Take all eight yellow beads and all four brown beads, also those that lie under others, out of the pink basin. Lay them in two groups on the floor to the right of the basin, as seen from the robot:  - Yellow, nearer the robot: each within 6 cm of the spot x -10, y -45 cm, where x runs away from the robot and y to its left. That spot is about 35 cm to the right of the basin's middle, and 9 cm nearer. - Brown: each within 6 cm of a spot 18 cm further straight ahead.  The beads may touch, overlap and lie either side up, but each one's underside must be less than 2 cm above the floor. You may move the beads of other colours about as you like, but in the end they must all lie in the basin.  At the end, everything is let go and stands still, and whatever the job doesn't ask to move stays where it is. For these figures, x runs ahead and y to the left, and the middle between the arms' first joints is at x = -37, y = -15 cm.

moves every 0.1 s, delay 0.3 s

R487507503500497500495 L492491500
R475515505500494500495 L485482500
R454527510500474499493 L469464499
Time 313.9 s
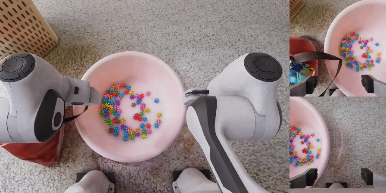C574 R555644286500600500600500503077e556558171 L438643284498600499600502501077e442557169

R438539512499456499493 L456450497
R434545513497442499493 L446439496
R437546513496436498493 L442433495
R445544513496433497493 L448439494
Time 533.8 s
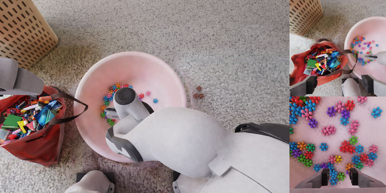C574 R482699277498599486599500486035e535559234 L410611284498600500600502501077e442558168

hold
R502505498500509500496
R502510496500519500500
R502517495500534500500
R502523493501544500507
R501529491501541499500
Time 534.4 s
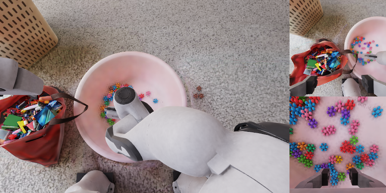C574 R482700277497599485598500483031e535559235 L410611284498600500600502501077e442558168

R500532490502534499500
R499530491502522499500
R498527493502513499500
R498521494502507499500
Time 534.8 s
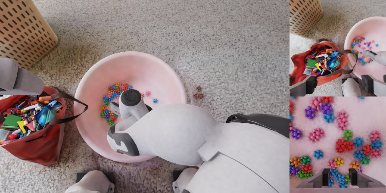C574 R482705277492599485585500448033e533562239 L410611284498600500600502501077e442558168

R497516497502505500500
R496511499503503500500
R495509500503503500500
R495507500503503500500
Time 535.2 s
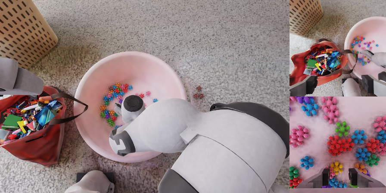C574 R482713275491599486578498438033e529566244 L410611284498600500600502501077e442558168

R495506499502502500500
R495504499502502500500
R495504499502502500500
R495504499502502500500
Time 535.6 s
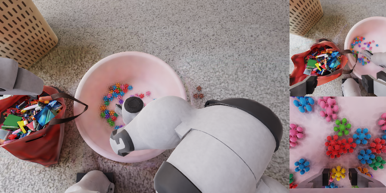C574 R482716274491599487578499437033e527568246 L410611284498600500600502501077e442558168

R496504499502502500500
R496504499502502500500
R496504499
R498503498
R499503498
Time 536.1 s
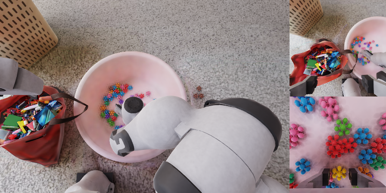C574 R482716275490599487577499437033e527568246 L410611284498600500600502501077e442558168

R500503498
R501503498
R501503498
R501503498
